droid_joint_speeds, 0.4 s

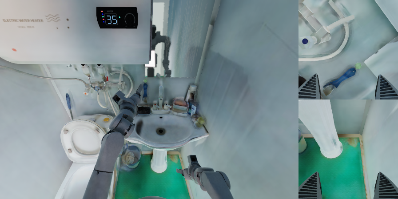R joints -68 0 1 -102 1 -55 -1, 429 -242 -103, 49 -2 -87, -2 -100 1, 119. L joints 53 -2 12 -121 -49 16 30, 688 110 393, 99 -6 -9, 3 -65 76, 119. Base. Camera 47 25 744, 84 -1 -54, -1 -100 0

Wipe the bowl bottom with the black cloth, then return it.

[0.00, 0.00, 0.00, 0.00, 0.00, 0.00, 0.00, 0.01, -0.35, -0.13, 0.22, 0.59, -0.76, -0.85, 0.61, 0.01, 0.000, 0.000, 0.000]
